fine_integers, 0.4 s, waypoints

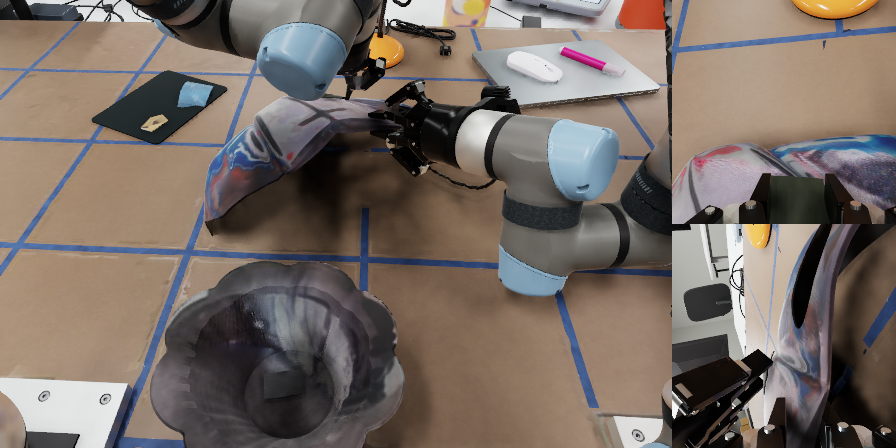R 507 -15 87, 67 66 -34, -33 -15 -93, 22. L 587 55 92, 50 11 -86, -1 -99 -13, 38. Camera -68 11 481, 68 5 -73, 6 -100 -1
50668,-1454,8666,-17458,8661,-4501,2184,58736,5548,9176,-29123,609,-7843,3765

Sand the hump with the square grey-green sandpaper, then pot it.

50591,-1550,8473,-17503,8698,-4454,33,57419,7174,9836,-29501,497,-8897,35
